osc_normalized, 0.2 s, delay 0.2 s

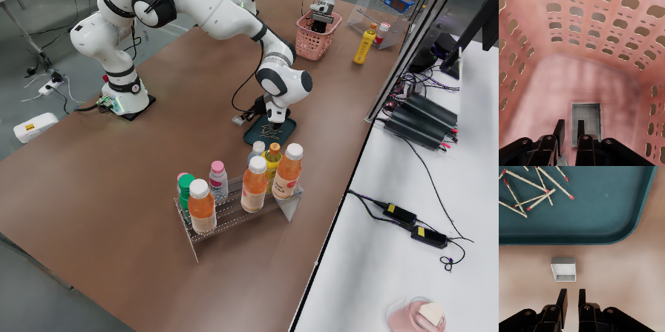R 502 -376 78, -64 4 -77, -5 -100 -2, 16. L 526 393 28, 4 -42 -91, -96 -26 8, 18. Camera 888 -1139 884, -24 54 -81, 87 49 6

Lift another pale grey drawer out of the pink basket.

[0.009, 0.000, 0.030, 0.000, 0.000, 0.000, 0.64, 0.000, 0.000, 0.000, 0.000, 0.000, 0.000, 0.59]
